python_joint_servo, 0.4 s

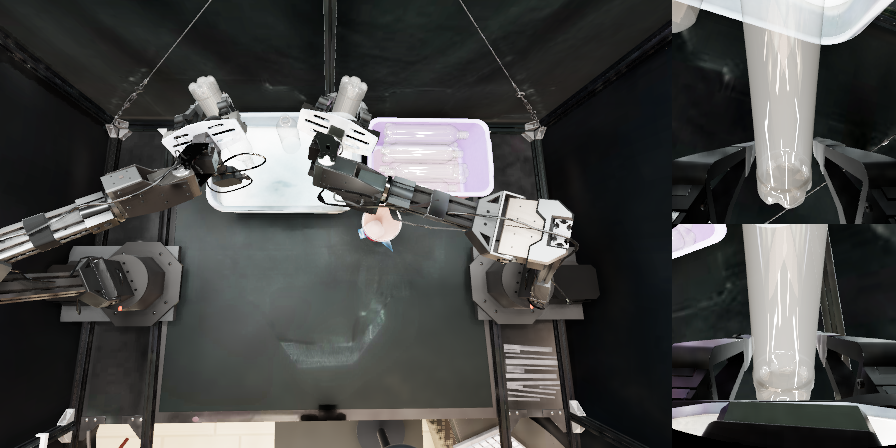R joints -18 30 -28 -62 86 -81, 356 -40 261, 83 -22 -51, 32 94 12, 50. L joints 30 -11 28 69 58 71, 349 228 267, 87 3 -49, -16 96 -24, 50. Camera -2 0 857, 18 -3 -98, 0 -100 3
right.servo_j([-0.323, 0.518, -0.484, -1.075, 1.500, -1.420])
right.gripper.move(0.050)
left.servo_j([0.522, -0.193, 0.492, 1.208, 1.016, 1.244])
left.gripper.move(0.050)

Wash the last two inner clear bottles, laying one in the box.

right.servo_j([-0.311, 0.509, -0.515, -1.089, 1.502, -1.438])
right.gripper.move(0.025)
left.servo_j([0.506, -0.186, 0.459, 1.223, 1.056, 1.261])
left.gripper.move(0.025)
